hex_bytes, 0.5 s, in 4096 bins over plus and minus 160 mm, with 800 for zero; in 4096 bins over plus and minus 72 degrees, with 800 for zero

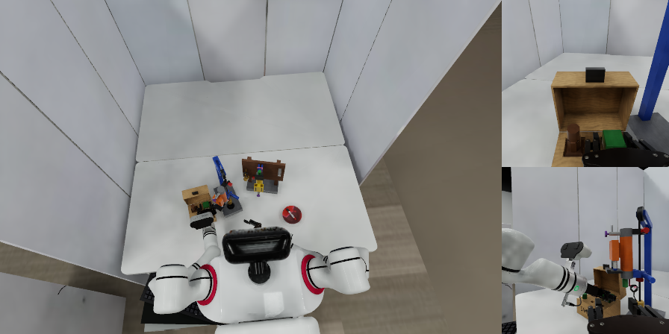R -53 1178 369, -89 0 45, 45 0 89, 45. L -246 1256 502, -24 46 86, 96 0 27, 41. Camera 1326, -2 87 50, 100 2 0

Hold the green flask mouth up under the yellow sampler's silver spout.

80080080080080080048B7F97FE8037FF7FC803B1B
